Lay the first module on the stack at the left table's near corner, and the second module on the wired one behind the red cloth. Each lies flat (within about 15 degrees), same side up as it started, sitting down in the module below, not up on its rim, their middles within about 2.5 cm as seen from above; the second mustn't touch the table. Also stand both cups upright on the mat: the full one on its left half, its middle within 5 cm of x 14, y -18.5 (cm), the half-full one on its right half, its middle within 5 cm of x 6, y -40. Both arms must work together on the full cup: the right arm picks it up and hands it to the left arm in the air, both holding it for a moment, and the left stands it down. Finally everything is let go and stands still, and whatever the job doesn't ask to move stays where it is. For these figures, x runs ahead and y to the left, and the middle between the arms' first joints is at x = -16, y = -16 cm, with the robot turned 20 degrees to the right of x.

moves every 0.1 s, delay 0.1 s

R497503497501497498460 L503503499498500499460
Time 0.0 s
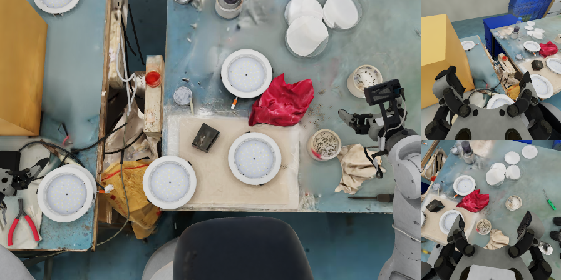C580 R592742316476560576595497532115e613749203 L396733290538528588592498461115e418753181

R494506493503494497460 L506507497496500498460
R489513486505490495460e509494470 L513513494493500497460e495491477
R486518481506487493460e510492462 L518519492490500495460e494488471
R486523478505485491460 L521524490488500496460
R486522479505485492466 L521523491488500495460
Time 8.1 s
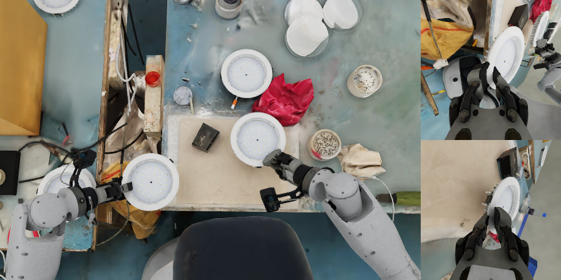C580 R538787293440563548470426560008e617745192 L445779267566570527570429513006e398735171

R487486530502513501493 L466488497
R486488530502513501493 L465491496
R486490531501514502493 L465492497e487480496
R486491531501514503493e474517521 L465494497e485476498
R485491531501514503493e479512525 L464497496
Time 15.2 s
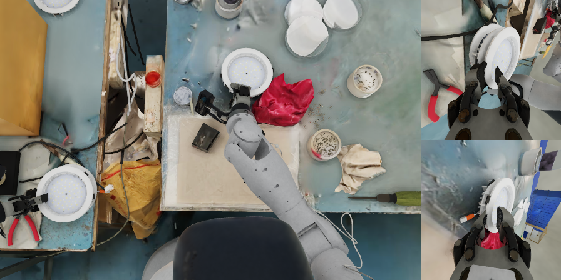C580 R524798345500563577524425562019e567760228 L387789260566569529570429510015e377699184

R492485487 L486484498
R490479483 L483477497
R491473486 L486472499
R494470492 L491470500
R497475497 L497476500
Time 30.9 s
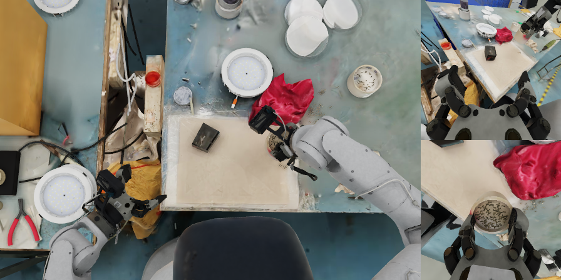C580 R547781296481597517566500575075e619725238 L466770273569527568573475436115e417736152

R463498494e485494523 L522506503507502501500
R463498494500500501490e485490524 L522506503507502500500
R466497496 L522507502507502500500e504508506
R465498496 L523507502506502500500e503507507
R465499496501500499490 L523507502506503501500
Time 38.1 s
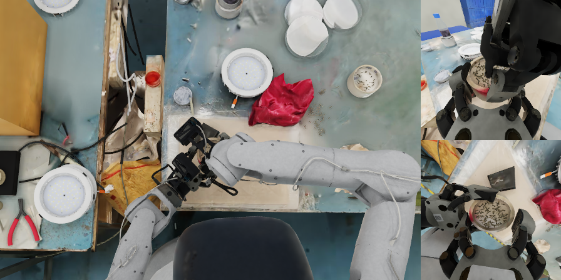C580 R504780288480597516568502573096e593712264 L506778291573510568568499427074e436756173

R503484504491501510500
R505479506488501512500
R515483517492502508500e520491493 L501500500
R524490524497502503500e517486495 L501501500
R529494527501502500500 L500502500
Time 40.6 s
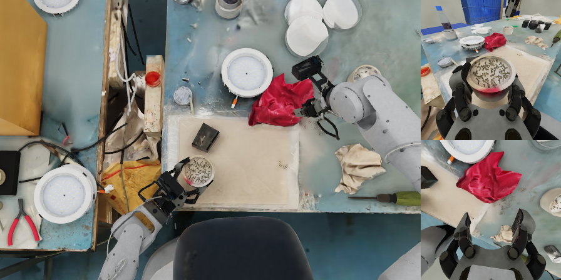C580 R573777323478595522587509548096e624704242 L495786279573510568568498427074e429751165

R535503514501505499500 L491506493
R536504514502506499500 L492509493
R535503514502506498500 L492511493
R535504514501506498500 L493511495
R534503514501506499500 L493512496
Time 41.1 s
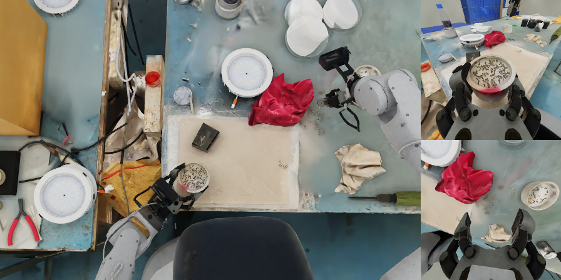C580 R590778329482595526592506540096e626704240 L492789276573509568568498427074e427749164

R534503514502506499500 L495513497
R534503514502505499500 L496513498
R535504514501505499500e497507502 L498512499
R534504515501506499500e495508504 L499512500
R530506514501506499500 L499511500
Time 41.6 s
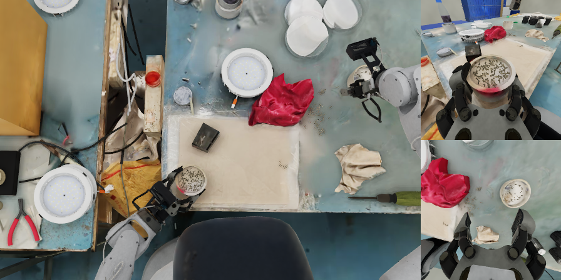C580 R607780336487594530595503531096e625705241 L491795275573510568568498427074e426750165

R528507512501505499500 L499509501
R519505509501504499500 L500506501
R513508507501504499500 L500504501
R509511507501503500500 L500502501
R509512505501503500500 L500502501
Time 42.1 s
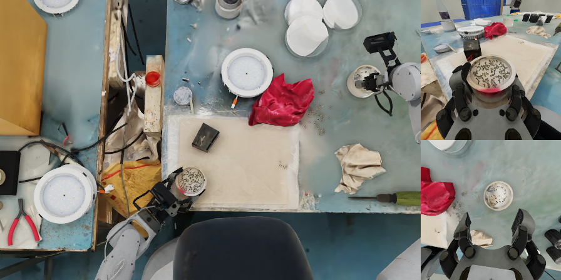C580 R617783341490594533597501524096e623707243 L490798275573510568568498427074e426751166

R508510504
R506508504500502499500 L500501501
R503505503
R500504502 L500501501
R500506501
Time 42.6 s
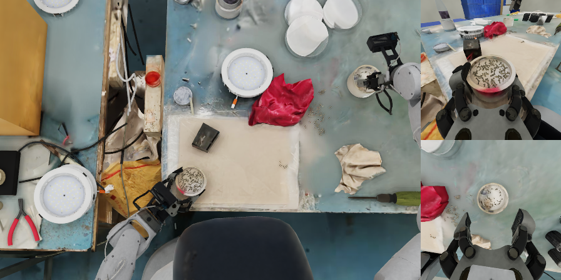C580 R620787343492594534598500522096e621708245 L490799275573510568568498427074e426751166

R500507501 L500501501
R499507501500501500500
R499507501 L500501501
R500505500
R500503500
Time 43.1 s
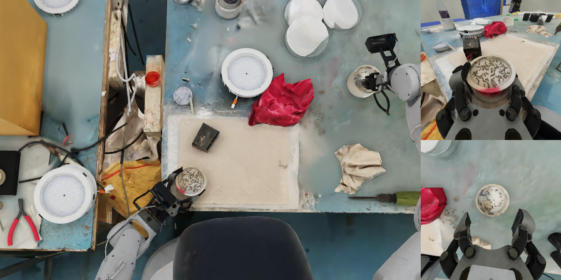C580 R620789343492594534598500521096e620709245 L490799275573510568568498427074e426751166

hold
hold
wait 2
R500502501500500500522 L500500500500500500539
R500503501500500500522 L500500500500500500539
R499504501500500500514 L500500500500500500533
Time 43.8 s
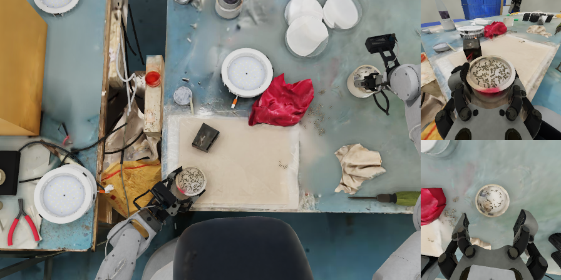C580 R620790343493594534598500521116e620710246 L490799275573509568568499427097e427751167

R499505502 L500501500500500500514
R498508502
R498510503
R498512503 L498495497
R498513504 L496489495
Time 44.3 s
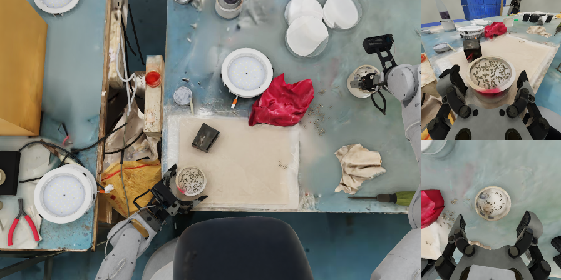C580 R619794345492594534598500521118e617711248 L491799275573509568568499427111e426750165

R498514504 L492478492
R498514504 L489472490
R499512504 L488469489
R499510504 L489471490
R499507502 L492480493
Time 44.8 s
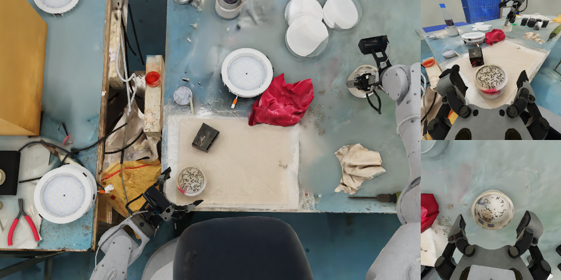C580 R619800347493594534598500521118e613714251 L486785271573509568568499427111e423745159

R499505501 L494484494
R500503501 L495485494
R500503501 L495485495
R499502501 L495489496
R499502501 L496491496
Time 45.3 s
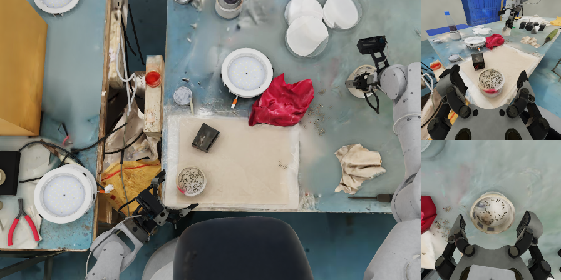C580 R618802347493594534598500521118e611715252 L484778269573509568568499427111e421741155

L498494497
L498495498
R500501500 L498495498
L497494497
R500502500 L498494497
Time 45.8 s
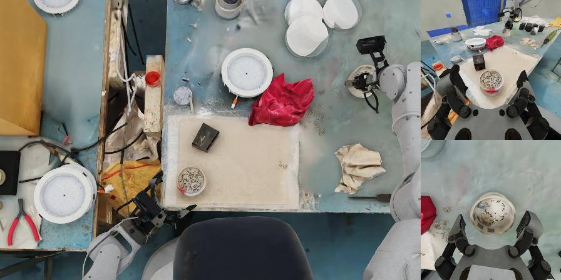C580 R618802347493594534598500521118e610715253 L483776268573509568568499427111e420739153

L498494498
L498496498
L499498499
hold
hold
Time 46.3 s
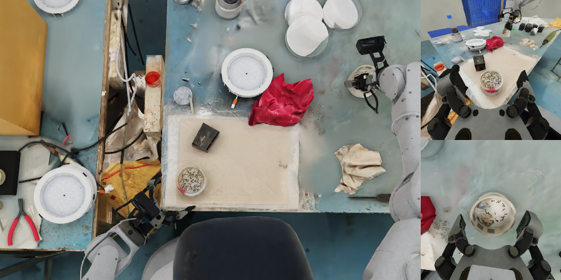C580 R618802347493594534598500521118e610715253 L483774267573509568568499427111e420738152

hold
R500501500500500500460
R500500500500500500460
R500500500500500500460
R500500500500500500460
R500500500500500500460
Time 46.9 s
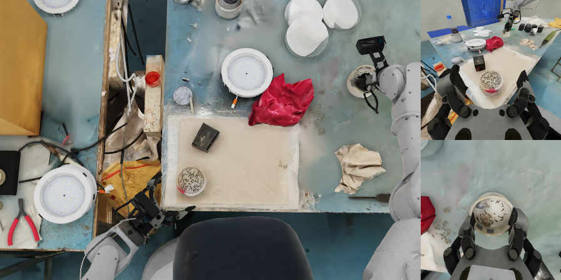C580 R618803347493594534598500521076e610715253 L483774267573509568568499427111e420738152

R500500500500500500460
R500500500500500500460
R500493500
R500486500
R499473500
